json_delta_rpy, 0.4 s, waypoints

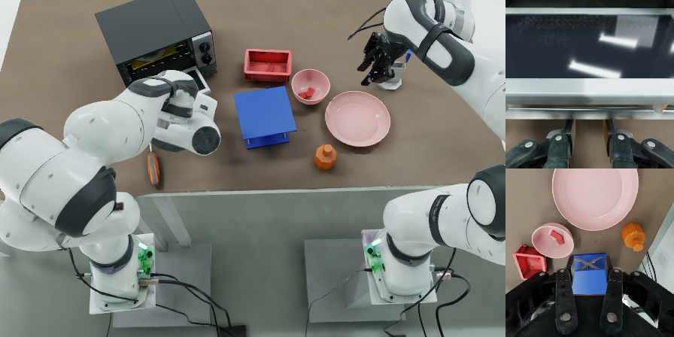R 384 -283 231, -2 35 -94, -100 -8 -1, 41. L 393 224 45, 66 29 -69, 41 -91 0, 30. Camera -317 18 1165, 42 0 -91, -2 -100 -1

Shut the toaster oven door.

{"right": {"position": {"x": -0.1, "y": 0.0, "z": -0.2}, "grip": 0.48}, "left": {"position": {"x": 12.6, "y": 12.2, "z": 61.2}, "rotation": {"roll": 0.6, "pitch": -0.5, "yaw": 0.0}}}
